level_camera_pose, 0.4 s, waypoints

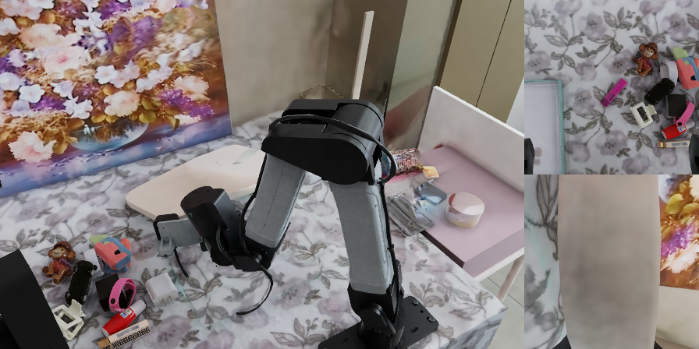R -116 638 684, -32 30 90, -20 -95 24, 20. L -389 396 431, -23 88 41, 88 1 48, 98. Camera 706, 0 64 77, 100 0 0
R471659421468530590480405524020 L403599358477588541588501548098

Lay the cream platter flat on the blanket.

R469660422464521591491402519000
